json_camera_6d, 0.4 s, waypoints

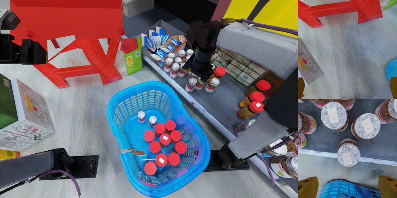R 217 -111 569, 16 32 94, 73 60 -33, 66. L -361 -116 354, -4 2 100, 100 -1 4, 93. Camera 694, 2 -49 -87
{"right": {"position": [0.217, -0.111, 0.569], "rotation": [0.669, -0.731, 0.137, 0.727, 0.604, -0.325], "gripper": 0.066}, "left": {"position": [-0.361, -0.116, 0.354], "rotation": [-0.009, -1.000, 0.021, 0.999, -0.008, 0.039], "gripper": 0.093}}

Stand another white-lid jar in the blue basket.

{"right": {"position": [0.220, -0.107, 0.599], "rotation": [0.669, -0.733, 0.125, 0.729, 0.613, -0.304], "gripper": 0.066}, "left": {"position": [-0.361, -0.116, 0.354], "rotation": [-0.009, -1.000, 0.021, 0.999, -0.008, 0.039], "gripper": 0.093}}
